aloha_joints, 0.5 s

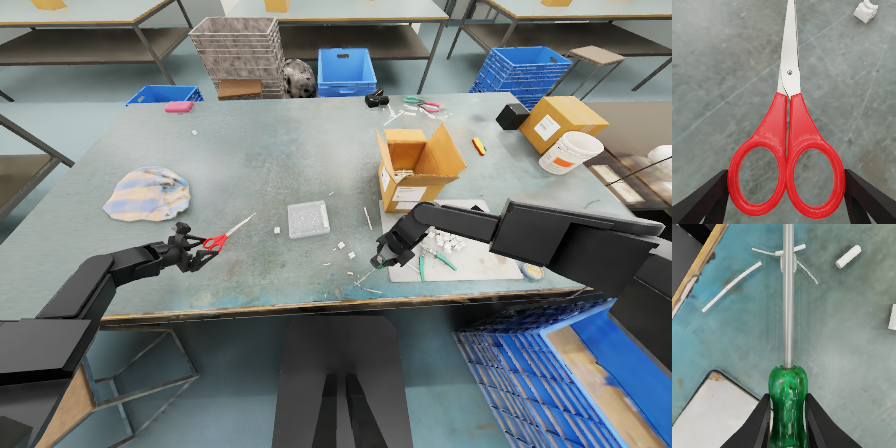R joints -46 33 83 -84 -5 63 20, 416 -130 50, -18 24 -95, 79 61 1, 21. L joints 0 -45 1 61 17 -55 -9, 466 444 61, 55 -44 -71, -62 -78 0, 69. Torso joints 0. Base. Camera 218 23 637, 50 0 -86, -1 -100 0
[-0.009, -0.782, 0.024, 1.068, 0.305, -0.964, -0.164, 0.69, -0.796, 0.581, 1.446, -1.466, -0.086, 1.099, 0.354, 0.21, 0.000, 0.000, 0.000, 0.000]

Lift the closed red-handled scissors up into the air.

[0.004, -0.753, -0.037, 1.169, 0.293, -0.998, -0.213, 0.40, -0.725, 0.780, 1.404, -1.552, -0.113, 1.015, 0.334, 0.07, 0.000, 0.000, 0.000, -0.001]
